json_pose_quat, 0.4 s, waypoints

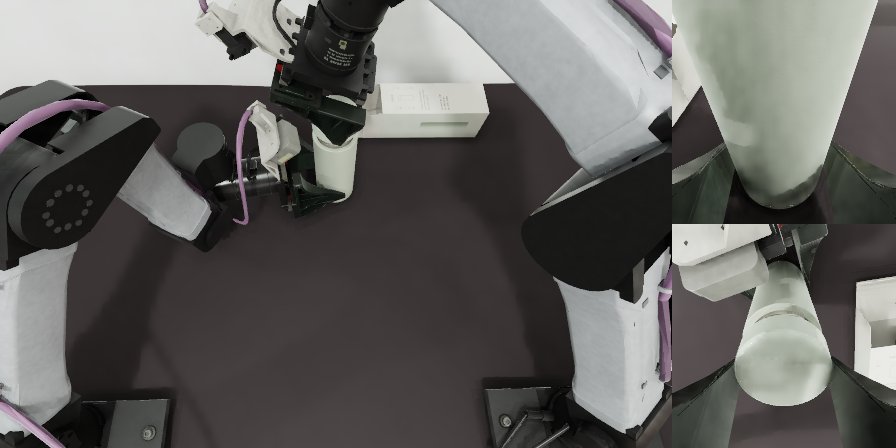R 355 -16 182, 6 30 -95, 99 -14 2, 60. L 354 -14 35, 18 -98 -2, -98 -18 2, 60. Camera 54 0 549, 39 -3 -92, -3 -100 2
{"right": {"position": [0.355, -0.016, 0.182], "rotation": [0.095, -0.745, -0.648, -0.123], "gripper": 0.060}, "left": {"position": [0.354, -0.014, 0.035], "rotation": [0.453, 0.552, -0.454, 0.532], "gripper": 0.060}}

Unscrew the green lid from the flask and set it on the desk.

{"right": {"position": [0.356, -0.017, 0.210], "rotation": [0.098, -0.736, -0.650, -0.160], "gripper": 0.019}, "left": {"gripper": 0.019}}
